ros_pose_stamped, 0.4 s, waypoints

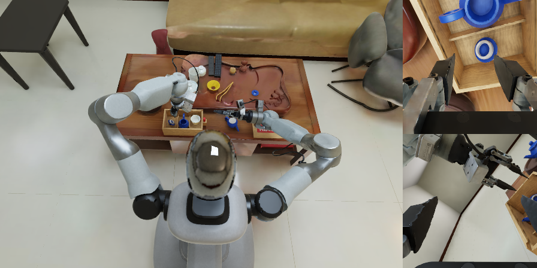R 492 -32 204, 2 99 15, 56 11 -82, 85. L 528 186 113, 13 13 -98, -95 29 -8, 41. Camera -157 22 1176, 47 1 -88, 4 -100 1
right_pose: {position: {x: 0.4921, y: -0.0324, z: 0.2040}, orientation: {x: -0.624, y: -0.182, z: -0.231, w: 0.724}}
right_gripper: {position: 0.0849}
left_pose: {position: {x: 0.5284, y: 0.1861, z: 0.1135}, orientation: {x: -0.596, y: 0.797, z: 0.015, w: 0.091}}
left_gripper: {position: 0.0411}

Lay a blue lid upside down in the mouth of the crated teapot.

right_pose: {position: {x: 0.4920, y: -0.0323, z: 0.2040}, orientation: {x: -0.625, y: -0.182, z: -0.231, w: 0.724}}
right_gripper: {position: 0.0851}
left_pose: {position: {x: 0.5277, y: 0.2037, z: 0.1117}, orientation: {x: -0.762, y: 0.645, z: 0.016, w: 0.057}}
left_gripper: {position: 0.0421}
